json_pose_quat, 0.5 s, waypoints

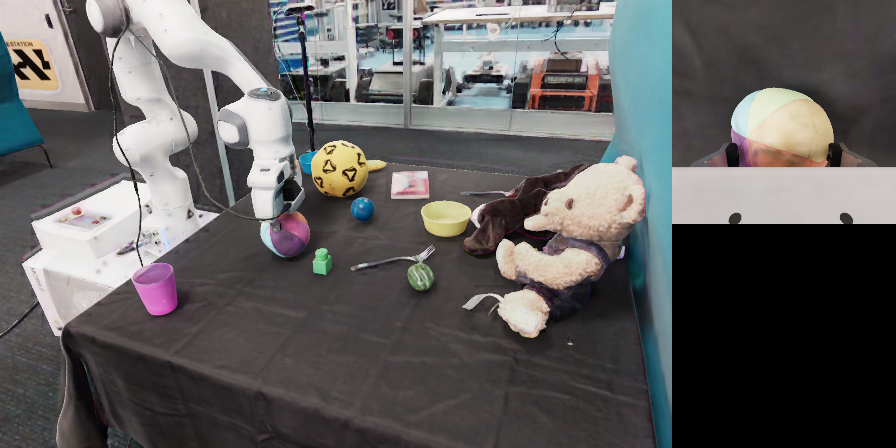R 455 -107 89, 0 0 -100, -20 98 0, 80. Camera 1008 -893 571, -42 78 -47, 90 43 -7
{"arm": {"position": [0.455, -0.107, 0.089], "rotation": [0.002, -0.098, 0.995, 0.001], "gripper": 0.080}}

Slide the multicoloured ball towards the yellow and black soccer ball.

{"arm": {"position": [0.465, -0.092, 0.147], "rotation": [-0.002, -0.028, 1.000, 0.001]}}
